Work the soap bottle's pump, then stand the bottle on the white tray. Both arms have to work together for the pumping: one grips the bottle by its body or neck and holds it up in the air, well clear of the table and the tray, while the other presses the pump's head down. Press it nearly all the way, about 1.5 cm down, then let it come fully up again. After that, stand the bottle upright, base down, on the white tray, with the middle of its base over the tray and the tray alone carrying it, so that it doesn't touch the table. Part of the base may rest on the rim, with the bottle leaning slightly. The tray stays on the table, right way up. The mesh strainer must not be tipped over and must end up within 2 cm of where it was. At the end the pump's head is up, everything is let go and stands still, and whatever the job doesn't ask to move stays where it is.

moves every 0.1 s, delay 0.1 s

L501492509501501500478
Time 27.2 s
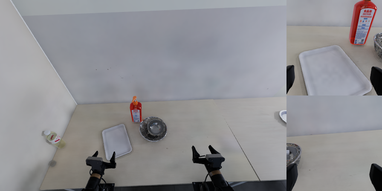C546 R577683323492519598599512506101 L435689319509529595600495493102

L503485518502501500478
L506478530504502500490
L508473538507502500500
L510471542508503500500
L508476531507502499500
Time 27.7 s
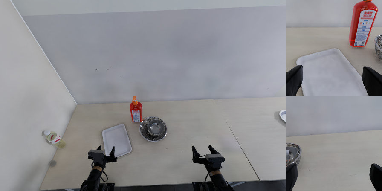C546 R577683323492519598599512506101 L437686329510530595600497491080

L510481531507503499500
L512486535506503499500
L515487542507504499500
L512486532507503499500
L514486532507503499500
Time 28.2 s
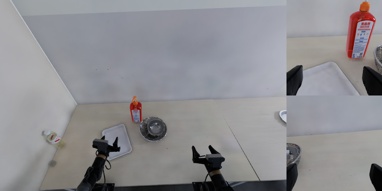C546 R577683323492519598599512506101 L441683341513526596599497487080

L517488535506504499500
L519487541507504500500
L514488531506502499500
L516489530506503499500
L518489534506503499500
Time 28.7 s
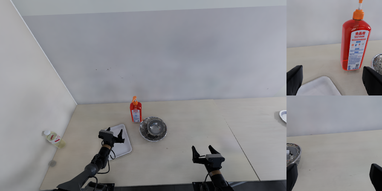C546 R577683323492519598599512506101 L447681355519522596598499481080

L521488539506504499500
L516489529506503499500
L518490528505503498500
L522490531505504499500
L526489536506504499500
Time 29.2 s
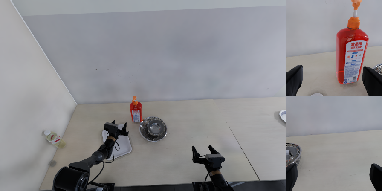C546 R577683323492519598599512506101 L455680368523518595597499476080

L520490527505503499500
L521490527505504499500
L522491527505503498500
L523490528505503498500
L521491524505503499500
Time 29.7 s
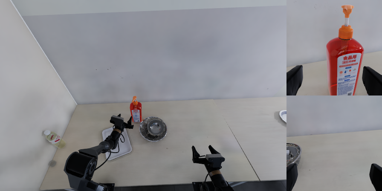C546 R577683323492519598599512506101 L464679380529514595596499471080

L514492517504502499500
L512493514504502499500
L511493513503502499500
L511492512503502499500
L510492510503502499500
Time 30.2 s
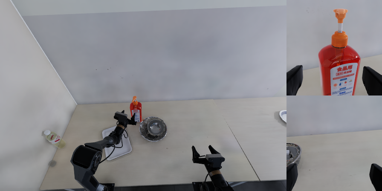C546 R577683323492519598599512506101 L468678386531512594595500469080

L510494508503501499500
L510496508
L510495508502501499500
L507494509
L504494507
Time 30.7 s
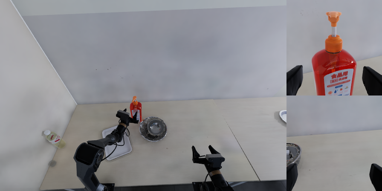C546 R577683323492519598599512506101 L471678388533511594594500467080

L502496504
L501497503
L501497502
L501497502
L501497502
L501497502
L501498501
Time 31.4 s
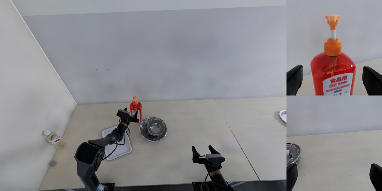C546 R577683323492519598599512506101 L472677390533510594594500467080

hold
hold
hold
L505499515501501500475
L509499527501501500475
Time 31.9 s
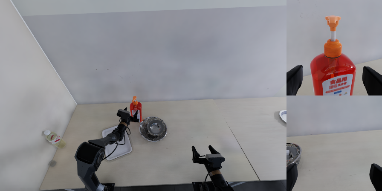C546 R577683323492519598599512506101 L472676391533509594595500467068

L509499525500501500488
L508501522
L508502520
L507501520
L506501517
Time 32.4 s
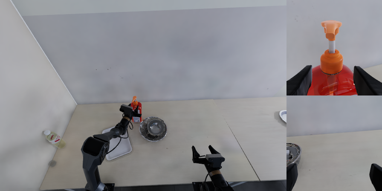C546 R577683323492519598599512506101 L476676401533508594594500467056

L504501513
L503501510
L503501509
L502501508
L502501508
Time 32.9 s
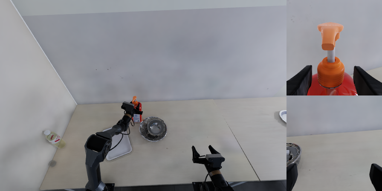C546 R577683323492519598599512506101 L478676406533509594594500467056

L502501508
L501501506
L500501503
hold
hold
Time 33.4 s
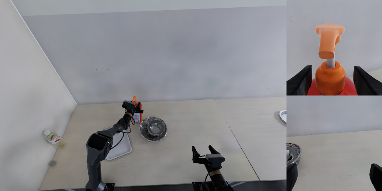C546 R577683323492519598599512506101 L479676408533509594594499467056

hold
hold
hold
hold
hold
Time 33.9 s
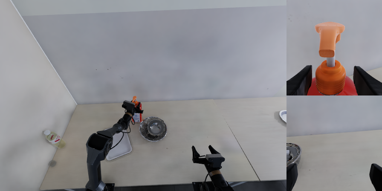C546 R577683323492519598599512506101 L479677408534509594594500466056

hold
hold
L500499500500499500460
L500499500500499500460
L501499500500500501460
L501500500500500500466
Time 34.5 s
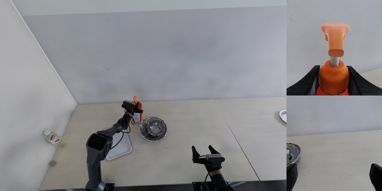C546 R577683323492519598599512506101 L478677409533509594594499467035

L501500500500500500466
L501500500500500500466
R495495509499498500460 L500491500
R490490518498495500460 L500482500
R484482527498493500460 L500476500
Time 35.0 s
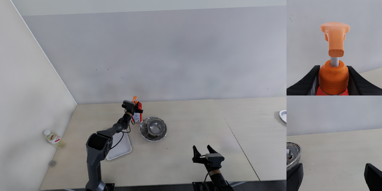C546 R576683325491522597599513507067 L479677409533511594594499467035

R480474532499492500460 L500470499
R478471535500492500460 L500464499503500499490
R485479524501494500464 L500465499505500498490
R482480523500494499479 L500466500507500498490
R478481525498493499500 L500466501509500497490
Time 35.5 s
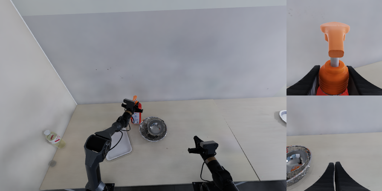C546 R569676335482525595598514515001 L478676408532519593594499467035

R473478530498492499500 L501466501510500497490
R481482522500495500500 L501466501510500497490
R479483520499494499500 L501466501510500497490
R474482522498493499500 L500467501509500497490
R468480525498491499500 L500471501508500496490
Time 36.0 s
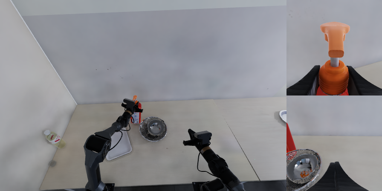C546 R560669344472529592596515524000 L478674409532518593594501467035

R477486517498494499500 L500478501506500497490
R475488515498493499500 L501488500504500498490
R470488516497492499500 L501497500
R463485518497490499500 L500502500
R474488513498493499500 L500504500
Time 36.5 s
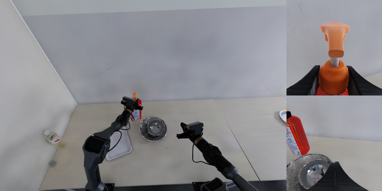C546 R547663351463532587593515534000 L478668409533510594594500467035

R473489511497493499500 L500494500
R468488511496491499500 L500484500
R461484512497489499500 L500475500
R472489509498492499500 L500478500
R471489507498492500500 L497474494
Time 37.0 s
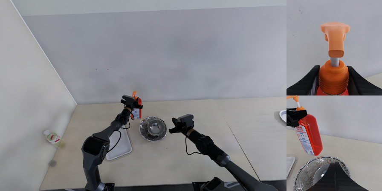C546 R535658356454536581589516543000 L478662409533510594594500467035

R466489506498490500500 L495472489
R459485506498488500500 L493470485
R471489504499491499500 L496478489
R470489502499491499500 L493487482
R465488502498490499500 L488494473
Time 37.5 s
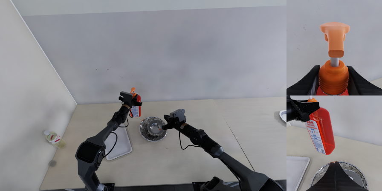C546 R524654357445537575583519552000 L477652405533509594594499467035

R458485501498488499500 L484500466
R470489501499491499500 L487503476
R470490498499491499500 L487504476499499501490
R465488497499490500500 L485504472
R458485496499488500500 L482504465
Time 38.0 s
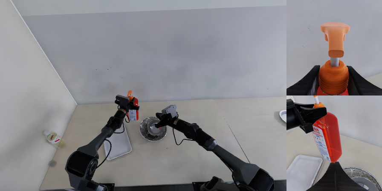C546 R511649358436539566576520562000 L472649393533510594594499467035

R470489497499491500500 L487503476
R470489495499490499500 L487502476500499501490
R466488493499489499500 L486502472
R459485490500487500500 L483503466500498501490
R470489492500491500500 L487505477
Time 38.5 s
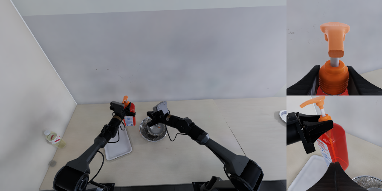C546 R497644356427539556567521571000 L467648380532509594595499468035

R471489491500490500500 L488506477
R467487489500489500500 L486506473
R461484486500486500500 L483507467498499501490
R471489489500490500500 L488508477497499501490
R471490488501489500500 L488510477497499502490
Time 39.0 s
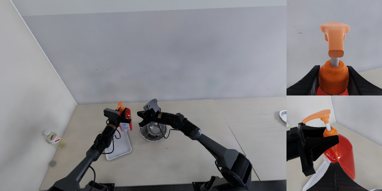C546 R483638351419538544554522581000 L460646367530507595595499470035

R468489486501488500500 L486510473497498502490
R461486483501486500500 L483510467497498502490
R472490486501490500500 L488511478497498502490
R473491485501489500500 L488511479496498502490
R472492485501489500500 L488511478496498502490
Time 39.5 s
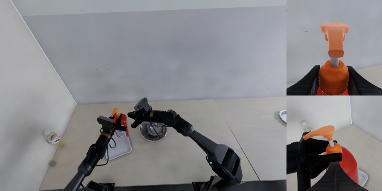C546 R471634346413538532542522588000 L455646355528506596596499472035

R470491484501488500500 L487511476496498502490
R473493484501489500500 L488512479496498502490
R481495488501492500500 L491512487496499501490
R484497490501493500500 L493511490496499501490
R486497492501494500500 L494511492496499501490
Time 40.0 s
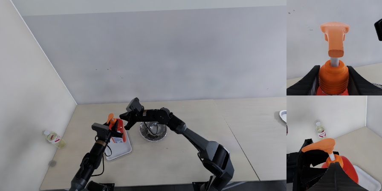C546 R462631341410537522532522592000 L451645346526506596596499474035

R486498492501495500500 L495511493497499502490
R488498492501495500500 L495511495497499502490
R489498492501495500500 L495511495496499502490
R490498493501495500500 L496511496496499502490
R490498493501496500500 L496511496496499502490
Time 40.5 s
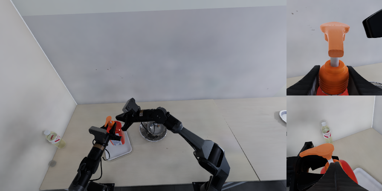C546 R458630339409537517526522594000 L449645342525505597597499475035

R491499493501496500500 L496511497496499502490
R493499495501497500500 L497511500496499502490
R496499497 L498511502496500502490
R497499497 L499511503496500502490
R498499497 L499511503496500502490
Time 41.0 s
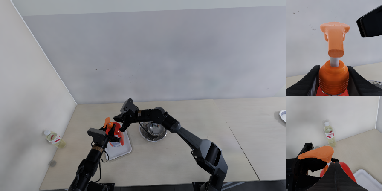C546 R456630338408537515524522595000 L449645340525506597597499475035

R498499498 L499511503496500502490
R498499498 L499510503497500502490
R498499498 L499508503
R498500498 L500505503
L500502502
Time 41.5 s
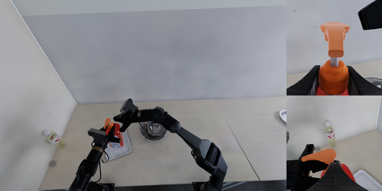C546 R455630337408536514523521595000 L448647340524508597597500476035

hold
hold
hold
hold
hold
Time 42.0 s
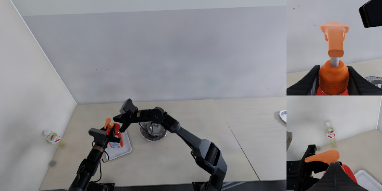C546 R455630337408536514523521595000 L448648341524509597597500476035

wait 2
R495493500
R489487499
R483490501
R480498503
R482509505
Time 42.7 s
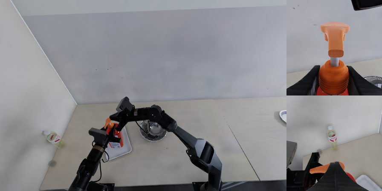C546 R451626337407535513522521595000 L448648341524509597597500476035

R484516505
R491520504
R496520504
R499520504500502499500
R501522502500501497500 L500497500
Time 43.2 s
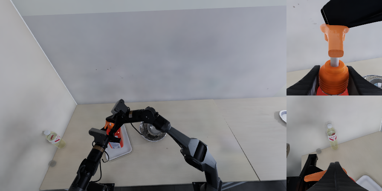C546 R446632338408536514522521595000 L448649341524511597597500476035

R501519501499500496500 L501495499
R501517501499500496500 L501493499
R501517501498500496500 L501493499
R501517500498500496500 L500493500
R501517501498500496500 L500494500
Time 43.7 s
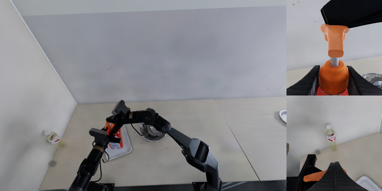C546 R446633338407535515523520595000 L448650341524512596597500476035

R501517501498500496500 L500494499
R500525500498500495500 L500494500
R500532500498500494500 L500494500
R500532500498499494500 L500494500
R499531500498499493500 L500494500
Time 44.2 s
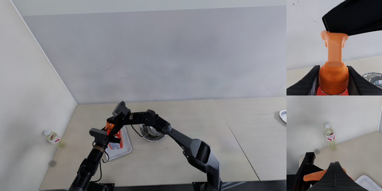C546 R446635338408535516524520595000 L448650341524512596597501476035

R499531500498499493500 L500494500
R499532499497499493500 L500494500
R500534500498499493500 L501494500
R500534500497498492500 L501494500
R499536500497498492500 L500494500
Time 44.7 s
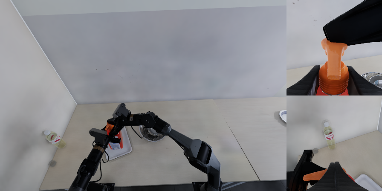C546 R446637338408535517524519595000 L448651341524513596597500476035

R499538499496498491500 L500494499
R499538498496498491500 L500495500
R499537498496498491500 L500495500
R499536499496498492500 L500495499
R499536499496498491500 L500495500
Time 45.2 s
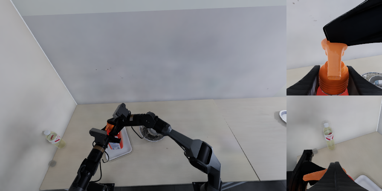C546 R446637338408534517524519595000 L448650341524512596597500476035

R499536499496498491500 L500496500
R499536498496498491500 L500496500
R499537498495498491500 L500496500
R499537499495498491500 L500497500
R499537499496498491500 L500498500
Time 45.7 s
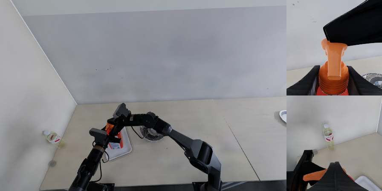C546 R446637338407534517524518595000 L448650341524512596597500476035

R498538499496498491500
R498518498496498493500
R499498499496498496500
R499489499496498497500
R499485499497498498500 L499505500
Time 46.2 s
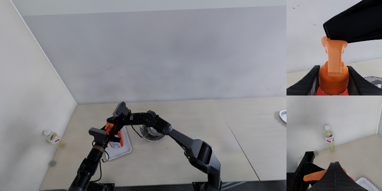C546 R446631338407532516523519596000 L449646341525507597597500475035

R500489500497499497500 L498512500496499502490
R503490501497499496500 L498516500495499502490
R511491500497500496500 L498517501494499502490
R518489500 L498517501494499502490
R521487500 L498517501494499502490
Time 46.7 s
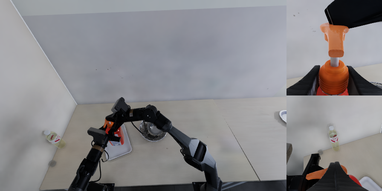C546 R448627336408537512521522595000 L449644341525505597597500475035

R520485501 L498516501495499502490
R518482501502501503500 L499514501495499501490
R516480500502501504500 L499512501496499501490
R515476499503501505500 L499511501496499501490
R514474499503502505500 L499508501
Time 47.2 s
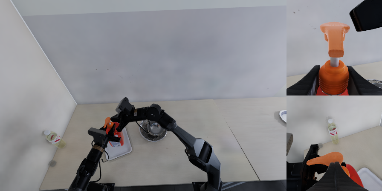C546 R453629336410541511522522595000 L449646341524507597597500475035

R514474499503502505500 L500505501
R514475500502501505500 L500502501
R513477500502501505500
R510479500502501505500
R507480500503501505500
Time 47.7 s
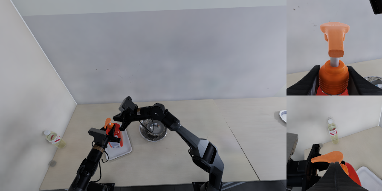C546 R456627336409541512522522595000 L448647341524509597597501476035

R505479501503501505500
R505479501503502505500
R505479501503502506500
R505479501502502506500
R504481502502502505500
